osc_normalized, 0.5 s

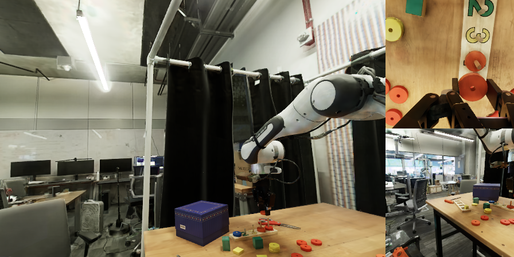R 657 -142 99, 0 3 -100, 99 -11 0, 36. Camera -44 499 369, 91 -40 14, -40 -92 -5

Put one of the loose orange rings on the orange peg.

[0.042, -0.021, -0.033, 0.004, 0.001, -0.016, 1.00]
